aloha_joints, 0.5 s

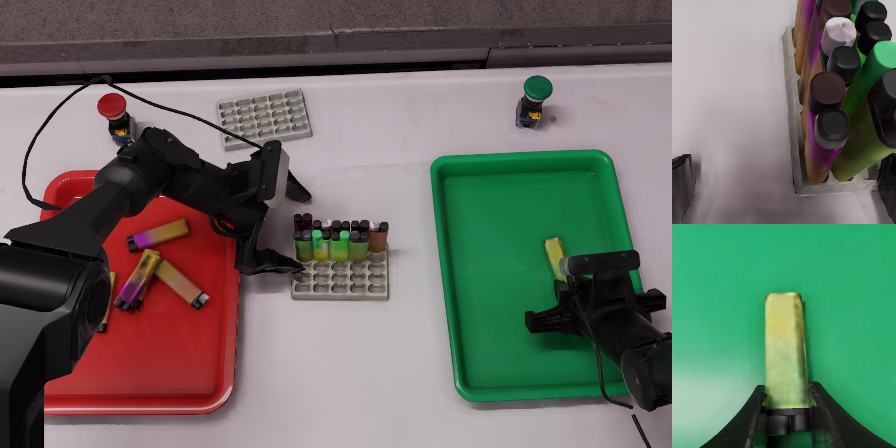R joints -13 100 -16 -24 -34 8, 305 -308 15, 69 8 -72, 11 -99 -1, 22. L joints -15 135 -92 -58 62 115, 398 27 21, -12 -71 -70, -99 13 4, 100. Camera -2 0 871, 43 -2 -90, -6 -100 0
[-0.270, 2.356, -1.602, -1.004, 1.084, 2.007, 1.00, -0.229, 1.742, -0.286, -0.427, -0.597, 0.134, 0.22]

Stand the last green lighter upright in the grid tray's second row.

[-0.272, 2.362, -1.611, -0.980, 1.092, 1.999, 1.00, -0.195, 1.572, -0.297, -0.511, -0.445, 0.134, 0.11]
